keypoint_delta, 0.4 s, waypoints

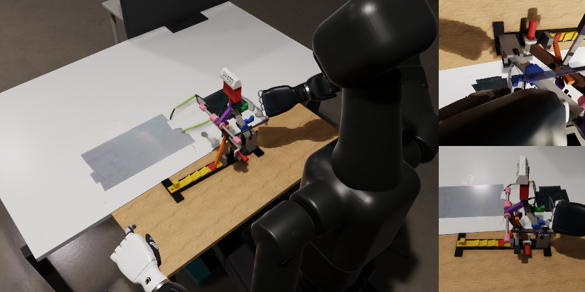R 123 882 945, -42 86 29, -79 -19 -59, 4, tips -30 94 167, -32 126 174, -33 99 117, -52 101 114, -69 103 109. L -191 892 533, -13 49 86, -73 -64 25, 31, tips -7 85 173, -7 137 185, 6 98 122, 25 101 123, 44 103 122. Camera 1054, 0 74 68, 100 0 0

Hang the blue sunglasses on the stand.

R483515486496499498503501503t500500500i500500500m500500500 L500500500497497501504502499t500500500i500500500
